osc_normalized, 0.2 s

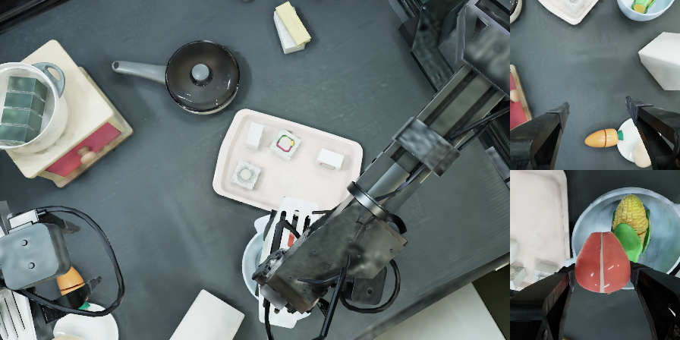R -130 -24 82, 11 -8 -99, -74 65 -14, 51. L -21 193 179, -4 -53 -84, -100 8 0, 59. Camera -113 7 723, 15 -8 -98, -48 -88 0

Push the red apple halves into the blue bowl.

[0.002, -0.005, -0.029, 0.001, -0.008, 0.003, 0.65, 0.000, 0.000, 0.000, 0.000, 0.000, 0.000, -1.00]
